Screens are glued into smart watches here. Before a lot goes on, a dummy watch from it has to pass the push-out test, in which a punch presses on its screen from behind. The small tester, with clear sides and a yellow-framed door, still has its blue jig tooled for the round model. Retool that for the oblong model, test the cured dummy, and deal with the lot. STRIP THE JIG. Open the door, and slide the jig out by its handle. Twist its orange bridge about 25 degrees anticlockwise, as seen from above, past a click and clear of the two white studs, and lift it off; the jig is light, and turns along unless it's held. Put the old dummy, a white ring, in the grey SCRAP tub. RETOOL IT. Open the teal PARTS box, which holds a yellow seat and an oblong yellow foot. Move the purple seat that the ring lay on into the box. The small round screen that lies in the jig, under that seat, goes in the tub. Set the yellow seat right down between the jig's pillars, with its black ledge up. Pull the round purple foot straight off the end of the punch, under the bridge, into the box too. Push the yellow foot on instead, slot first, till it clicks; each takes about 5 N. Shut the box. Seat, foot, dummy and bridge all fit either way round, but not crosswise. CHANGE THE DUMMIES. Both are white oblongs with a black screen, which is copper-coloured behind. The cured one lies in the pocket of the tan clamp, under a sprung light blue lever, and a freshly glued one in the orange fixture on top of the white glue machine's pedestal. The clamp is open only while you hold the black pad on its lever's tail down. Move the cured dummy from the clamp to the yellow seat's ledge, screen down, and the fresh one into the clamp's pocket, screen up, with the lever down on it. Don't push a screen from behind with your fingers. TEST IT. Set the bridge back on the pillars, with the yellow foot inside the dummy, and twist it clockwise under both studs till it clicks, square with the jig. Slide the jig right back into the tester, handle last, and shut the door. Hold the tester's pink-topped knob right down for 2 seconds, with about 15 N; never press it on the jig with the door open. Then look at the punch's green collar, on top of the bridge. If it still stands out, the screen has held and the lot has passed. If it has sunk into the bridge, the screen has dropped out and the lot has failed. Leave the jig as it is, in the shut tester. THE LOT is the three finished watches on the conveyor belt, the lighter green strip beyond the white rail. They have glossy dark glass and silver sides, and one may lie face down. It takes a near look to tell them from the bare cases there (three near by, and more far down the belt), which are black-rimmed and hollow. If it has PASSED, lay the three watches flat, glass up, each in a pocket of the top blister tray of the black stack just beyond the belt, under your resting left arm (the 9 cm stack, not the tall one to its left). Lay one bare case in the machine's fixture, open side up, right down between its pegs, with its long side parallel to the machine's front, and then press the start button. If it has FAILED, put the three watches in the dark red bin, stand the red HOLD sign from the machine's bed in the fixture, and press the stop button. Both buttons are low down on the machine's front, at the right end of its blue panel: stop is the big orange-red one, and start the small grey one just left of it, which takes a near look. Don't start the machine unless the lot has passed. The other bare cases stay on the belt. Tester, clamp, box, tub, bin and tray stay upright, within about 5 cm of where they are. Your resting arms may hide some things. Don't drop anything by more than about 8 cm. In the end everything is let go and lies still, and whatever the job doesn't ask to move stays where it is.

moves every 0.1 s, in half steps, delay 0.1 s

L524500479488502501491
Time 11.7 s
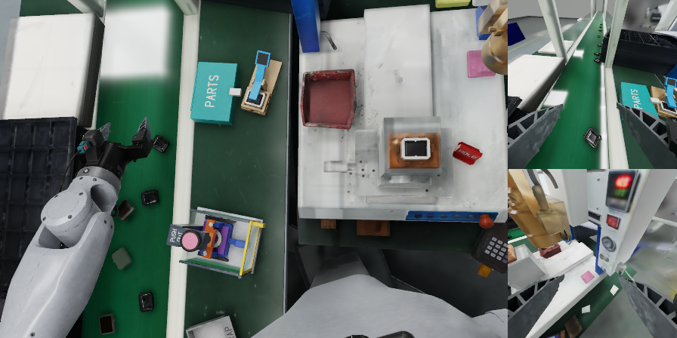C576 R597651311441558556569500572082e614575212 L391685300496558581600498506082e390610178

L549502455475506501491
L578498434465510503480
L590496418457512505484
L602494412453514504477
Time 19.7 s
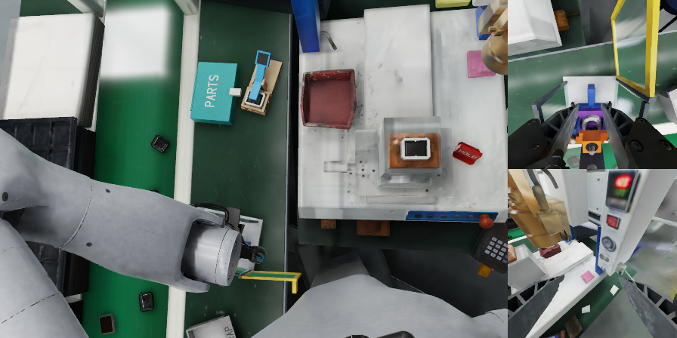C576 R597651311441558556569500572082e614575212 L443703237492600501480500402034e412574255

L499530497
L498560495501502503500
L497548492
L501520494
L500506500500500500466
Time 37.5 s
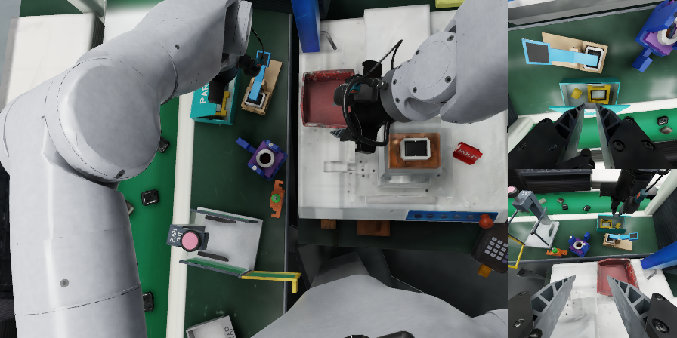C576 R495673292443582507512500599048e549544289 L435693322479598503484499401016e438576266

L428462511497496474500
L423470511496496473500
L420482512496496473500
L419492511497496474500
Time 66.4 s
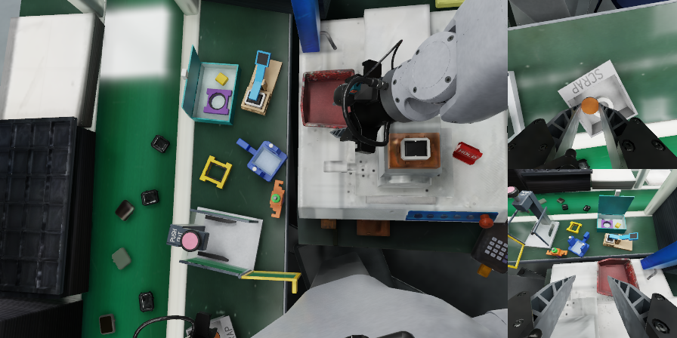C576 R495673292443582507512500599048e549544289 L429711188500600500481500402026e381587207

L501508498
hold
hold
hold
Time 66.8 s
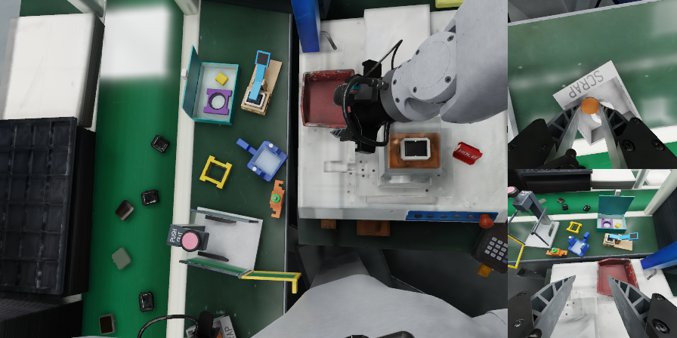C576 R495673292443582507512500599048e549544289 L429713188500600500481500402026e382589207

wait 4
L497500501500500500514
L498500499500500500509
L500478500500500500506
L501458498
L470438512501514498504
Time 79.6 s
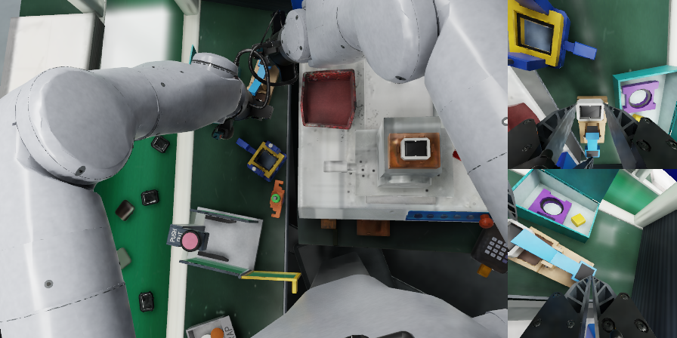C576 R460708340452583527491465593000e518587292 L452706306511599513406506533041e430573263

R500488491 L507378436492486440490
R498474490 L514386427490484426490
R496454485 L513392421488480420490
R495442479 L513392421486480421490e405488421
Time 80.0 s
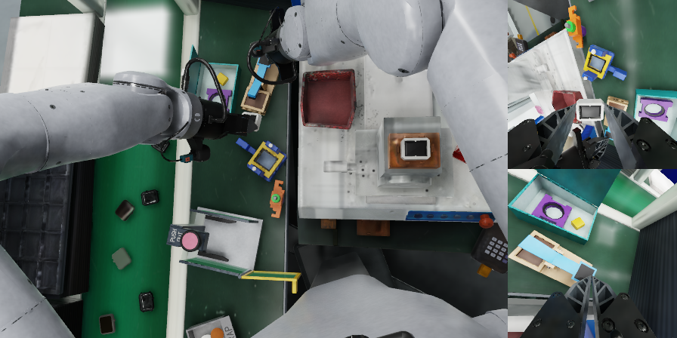C576 R460704339452583527491464593000e518583292 L456685294552585510416548524041e412560253

R503428454511488510514 L515394420488482422490e421504425
R511418434524478519510 L515396420488482422490
R526418412533470523520 L515396420486480421490
R527420402540464527514 L516398419486482421490
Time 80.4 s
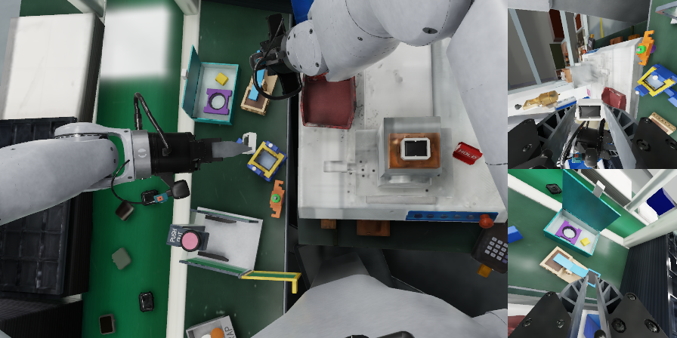C576 R460686327437570532483447583015e518568292 L461658276592536514463593508041e395563236

R530430390540462527522 L514416431488486434490
R529430389539462529516 L513436444488488447490
R530432390539464529521 L508466470494492472490
R530436392540464527514 L504492488497498492490
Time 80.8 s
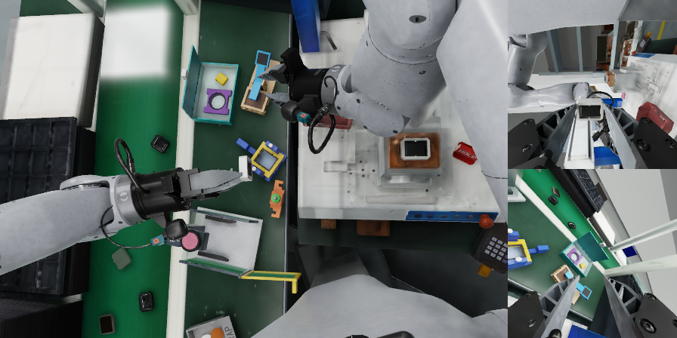C576 R465669304414542529479419554043e517564291 L463644265598501520499600500041e388570228

R529436389538462526512
R527434393539462529506e572524531 Le487508476
R528434395539464529500e628522544 Le486510470
R532426413539472533500 L496496503
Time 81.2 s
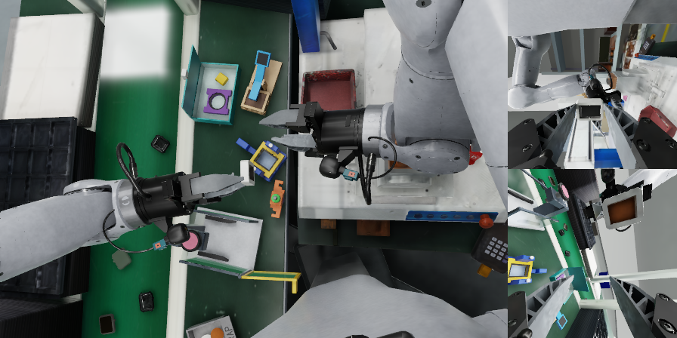C576 R470654279402516508486403519054e524568294 L463644265598500520500600500041e387571226

R527438428531476527500
R518452442523482521500e561506508
R508472470514492512500e538504504
R503492499 Le493506483
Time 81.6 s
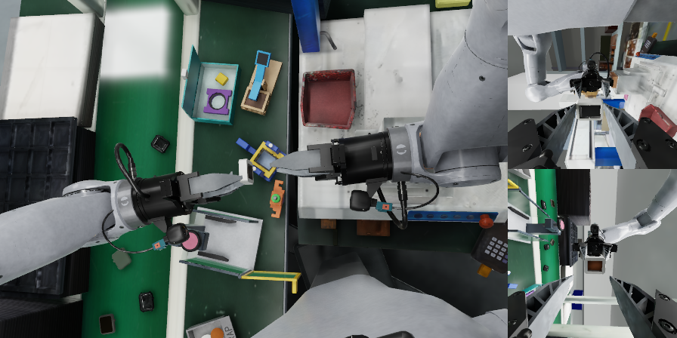C576 R474644267400500495500400499054e538570297 L463644265598500520500600500041e386572224

Le494504486
hold
hold
hold
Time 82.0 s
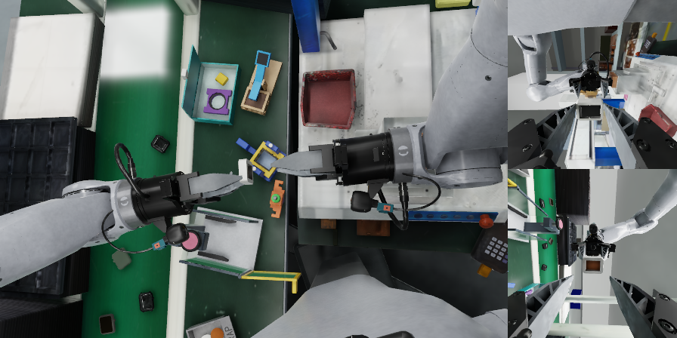C576 R474644267400500495500400499054e540570297 L463644265598500520500600500041e385572223

R479498501
R458496504498500499500
R453496501e513502500
R456496498e526508502
R475496505
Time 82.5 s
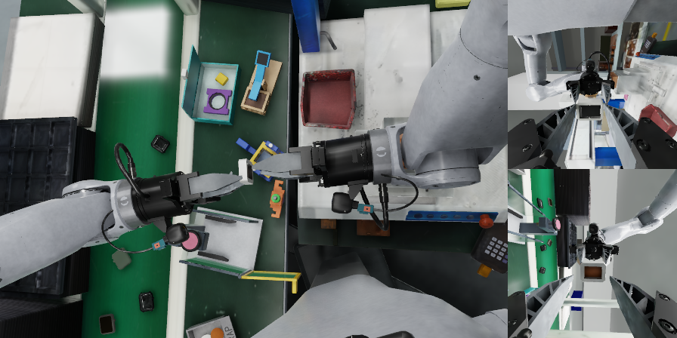C576 R465644267400501495499400500054e540570297 L463644265598500520500600500041e385572223

R487498503
R495500502500500500460e522508500
R499500502500500500460e524506501
R501498507499502502460
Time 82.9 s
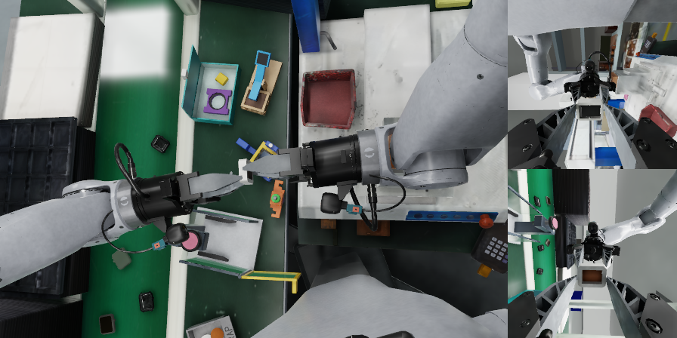C576 R463644267400501495499400500041e543571297 L463644265598500520500600500041e385572223

R500500504499500502460
R500500504500500500460
hold
hold
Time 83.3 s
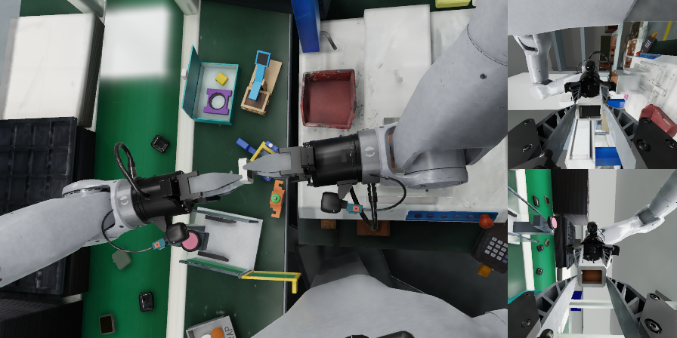C576 R463644267400500494500400501041e546571297 L463644265598500520500600500041e385572222

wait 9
R524500505 L501502498499500502514
R547500508 L499502497499500502514
R591506514492508494490e584488493 L492508498501500507511
R616504509481512488490e608478485 L491506500503500513500
R631504519471522481490 L548522506501500534500e501466494
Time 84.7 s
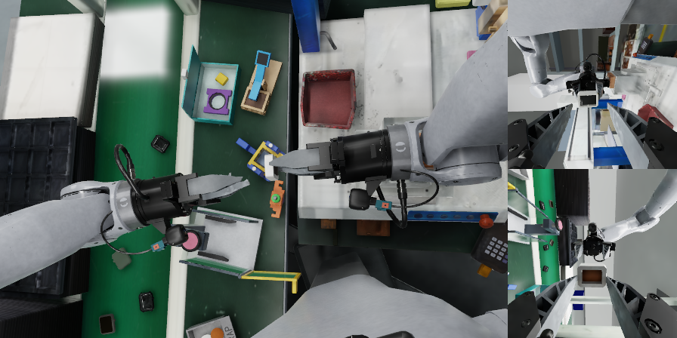C576 R480645269400504498496400507041e556567295 L462646264598505520495600500054e386569223

R634504518466522479490 L606532515501502552500e516450521
R635504516466522479490e581442460 L634520513501506556500
R635504516469522478490e572440455 L633524511501508561500
R634502518469524478490 L635522507500510567500
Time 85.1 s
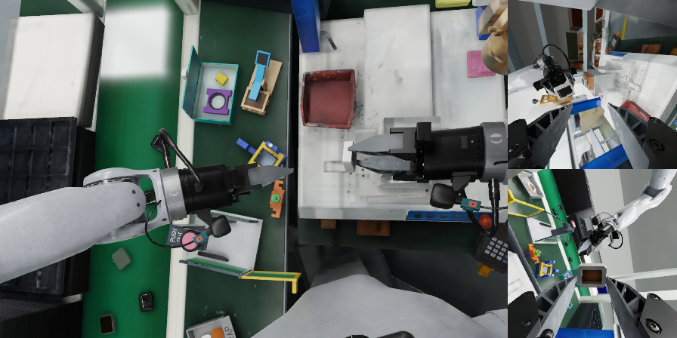C576 R508646272403522510483407534041e570557290 L484656269585548521451587498054e394560232

R635502516467520477490 L636522505500510572500
R637506513467518477490e514454471 L635514503500514572500
R637510513468518475490e521460470 L629510502500514572500
R637506517469520478490 L622498512502514572500
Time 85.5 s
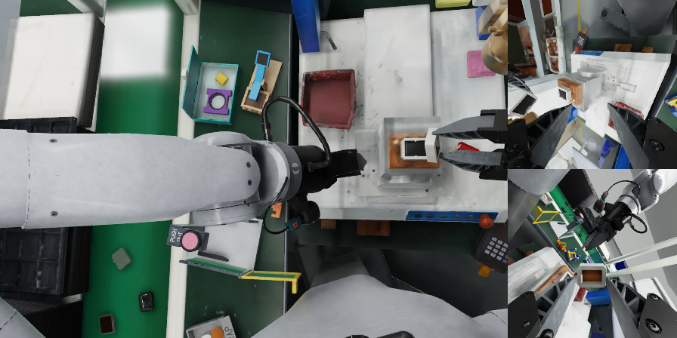C576 R533647274409538516477421557041e574549285 L505661272552583517416553498054e418551251

R638506515469520478490 L621492513501512574500e740474539
R616508509473514478490e513482482 L602486515503510562500e700496511
R592506504478510482490e521478475 L584484511504510547500
R546500507490506493490 L544490506502504523500
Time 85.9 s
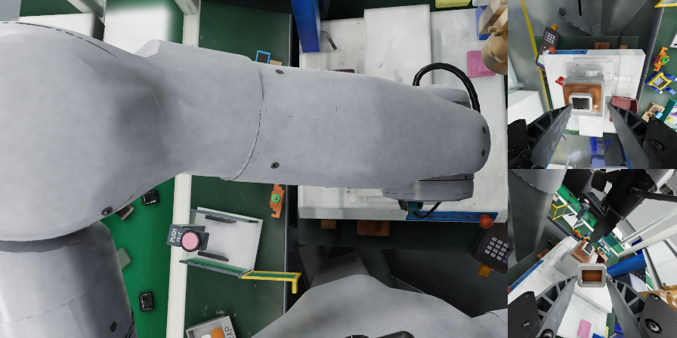C576 R559649277418555517475439576041e576545282 L524660275506599515400506503054e458547260

R513500500 L522496500
R500500496
R500500496
R500500496
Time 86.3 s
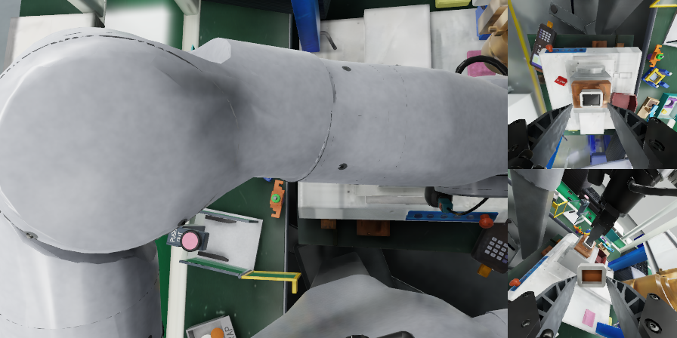C576 R563648278420557518475442577041e577544280 L528659276501599516400500504054e466548259

R500500496
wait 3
L499522497
L496544494
L494538495e490542520
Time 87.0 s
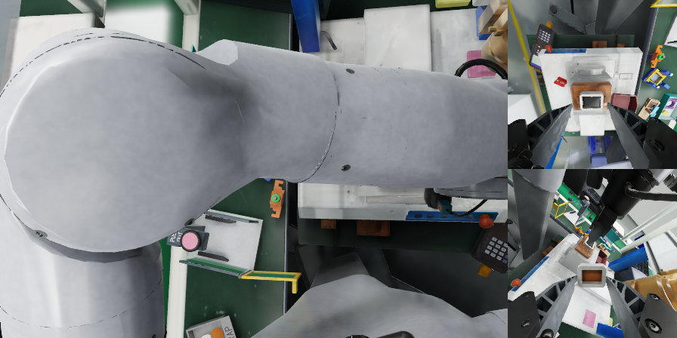C576 R563648277420557517475442577041e577544280 L528664275501599516400500504054e466550260

L496518498e479542521
L504506497497496496460
L503500499499496497460
L501500503500498500460
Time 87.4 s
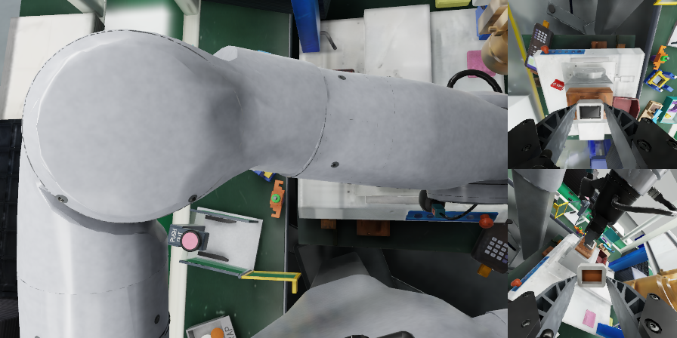C576 R563648277420557517475442577041e577544280 L527666275500599516400500504041e465555262

L500500500500500500460
L500500500500500500460
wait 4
L496486503
L492474503
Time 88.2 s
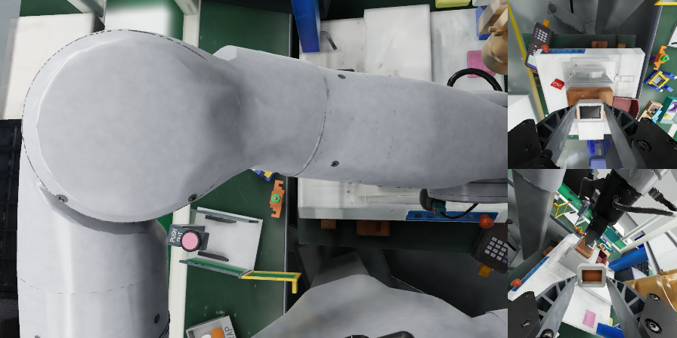C576 R563648277420557517475442577041e578543279 L527665275500599515400499504041e462554262

Re524484474 L443474525500506500490
Re531478464 L395480544500510500490e394482503
R496496507 L367496556502506501490e380486498
L371512547498506499490
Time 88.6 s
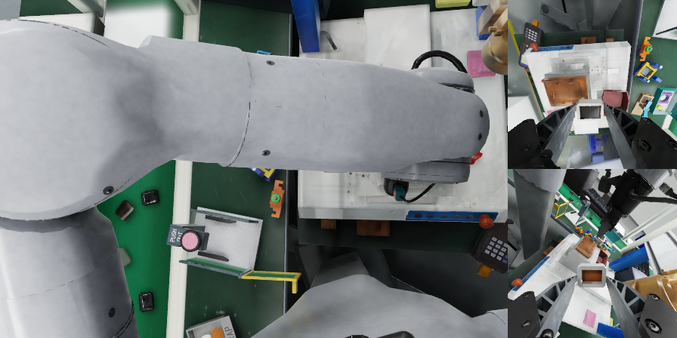C576 R563648278420557517475442577041e581541276 L510661282502599516401500511041e449551262

Re523486471 L368520548499508502490
Re528484467 L369522551500508500490
R463502506503502499490 L370528549499506502490
R434512503 L370530549499506502490
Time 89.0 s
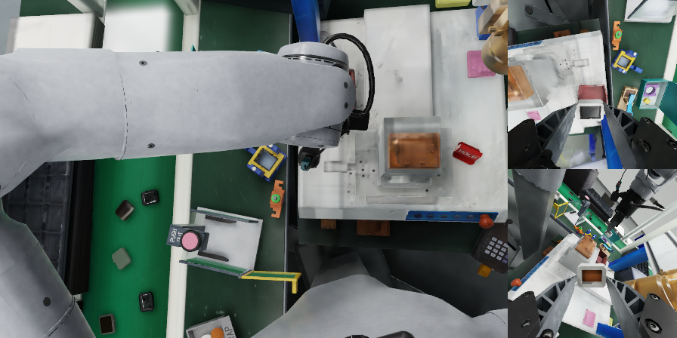C576 R561649278421558519475441577041e581540275 L485666292503599515402500519041e431550258

R396516497498496495490 L372532550500506500490
R374522497498494490490 L370534549500504500490e449508481
R364522495498492486490 L372540550499506502490e461514485
R367524494498490481490 L371540552501506503490
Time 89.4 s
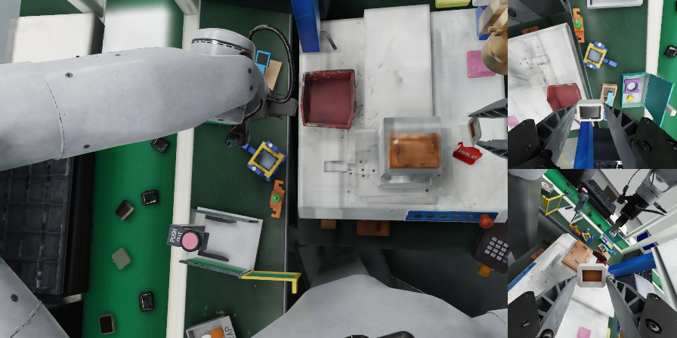C576 R537654280425563519471442576041e569537279 L460673302504599515404500527041e419553255

R367526494498488477490 L376548547500506500490
R367526494499488475490 L377556546499506502490
R368532492498486472490 L397554536499504502490
R369536493500484469490 L421548528499504502490
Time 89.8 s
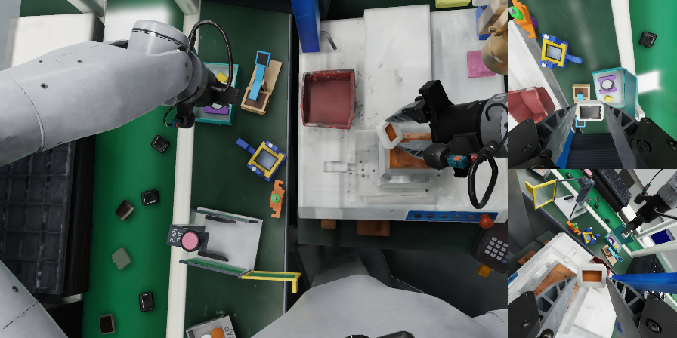C576 R511662282438577517457449574041e548536283 L437684312505599515406500533041e413560254

R376546494500482464490 L457528514
R379554495502482461490 L482510504
R382562499503482459490
R385568498502482456490
